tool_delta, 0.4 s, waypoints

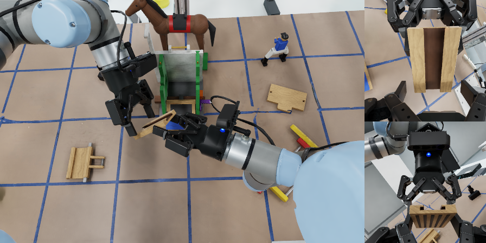R -78 526 230, -92 3 39, 34 55 76, 64. L -129 554 233, 29 71 -64, -35 -55 -76, 87. Camera 791, -5 91 40, 100 5 0

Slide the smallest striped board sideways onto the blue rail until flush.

R500500500500500500460 L499499465500500500501
